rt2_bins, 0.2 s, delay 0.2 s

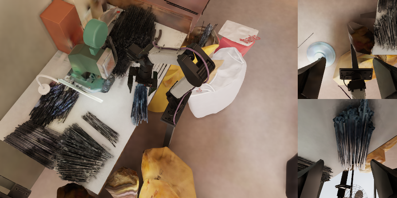R 187 -281 54, 13 20 -97, -91 -36 -20, 86. L 272 356 321, 47 0 -88, 0 -100 0, 87. Camera -101 194 1121, 19 -39 -90, -89 -45 0

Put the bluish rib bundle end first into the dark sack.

0 131 128 125 130 134 128 0 128 128 128 128 128 128 0
